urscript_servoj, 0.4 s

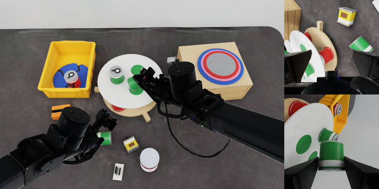R joints 35 94 58 11 -11 68, 384 7 180, 60 68 -44, 8 49 87, 43. L joints -39 65 38 -19 1 -80, 249 97 121, 52 -45 -73, -45 59 -67, 76. Camera 6 -3 734, 51 0 -86, -1 -100 -1
servoj([0.6128, 1.6451, 1.0136, 0.1979, -0.1901, 1.1849]) # right
rq_move(131) # right
servoj([-0.6790, 1.1319, 0.6565, -0.3283, 0.0117, -1.3963]) # left
rq_move(34) # left

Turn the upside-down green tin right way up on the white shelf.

servoj([0.6487, 1.7339, 1.2086, -0.0353, -0.0097, 0.9092]) # right
rq_move(255) # right
servoj([-0.5995, 1.2640, 0.7929, -0.5256, 0.0961, -1.6002]) # left
